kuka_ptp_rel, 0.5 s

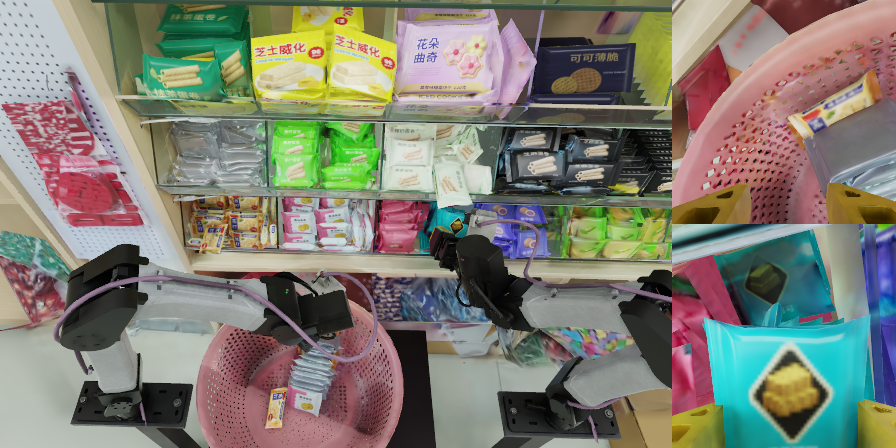R joints 46 79 27 27 37 30, 318 -219 134, 94 9 -34, 2 -97 -23, 53. L joints -77 101 66 -45 -30 -33, 156 84 74, 52 -5 -85, -57 -76 -31, 34. Camera -263 14 954, 59 1 -81, 2 -100 0

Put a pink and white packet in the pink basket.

R: PTP_REL {A1 10.89, A2 -8.31, A3 -1.96, A4 -11.25, A5 10.00, A6 7.18}
R: GRIP(49.7)
L: PTP_REL {A1 11.60, A2 12.17, A3 26.26, A4 -7.88, A5 1.97, A6 42.35}
L: GRIP(31.6)
